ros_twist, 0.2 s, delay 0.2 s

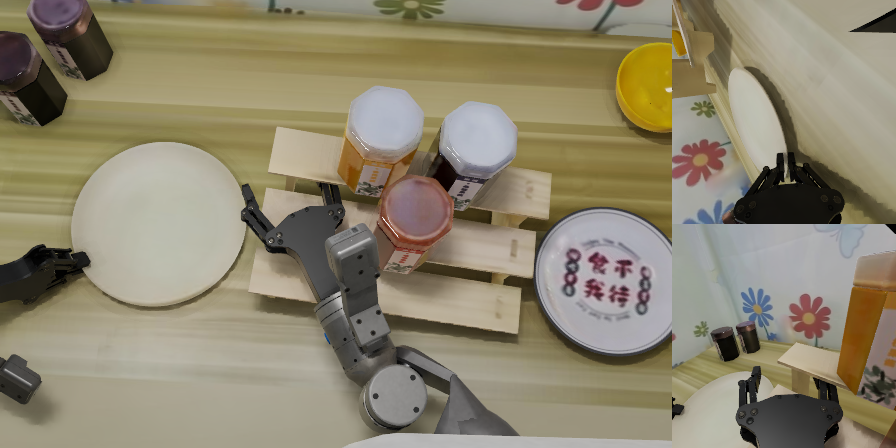R 419 139 137, 87 49 4, 49 -87 -8, 70. L 348 383 18, 46 -64 -61, -35 50 -79, 6. Camera 119 65 894, 32 2 -95, 5 -100 0

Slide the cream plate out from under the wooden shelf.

right_twist: {linear: {x: 0.000, y: 0.014, z: -0.024}, angular: {x: -0.11, y: 0.04, z: 0.00}}
right_gripper: {position: 0.069}
left_twist: {linear: {x: -0.001, y: 0.001, z: 0.003}, angular: {x: 0.00, y: 0.00, z: 0.00}}
left_gripper: {position: 0.020}
